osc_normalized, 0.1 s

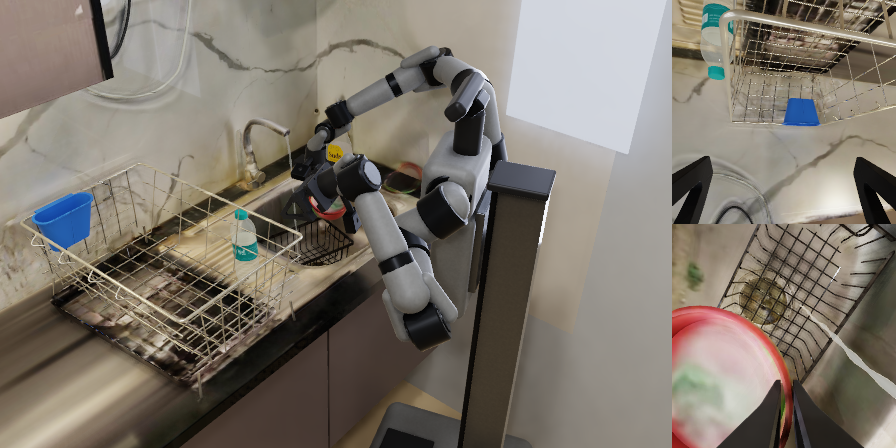R 453 -212 63, 5 15 -99, 100 -2 5, 8. L 274 252 343, 78 2 -63, -1 100 1, 88. Camera -302 1412 1174, 32 -76 -56, -92 -39 0

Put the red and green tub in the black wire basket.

[0.032, 0.012, -0.028, 0.058, 0.001, -0.187, 1.00, 0.000, 0.000, 0.000, 0.000, 0.000, 0.000, -0.96]
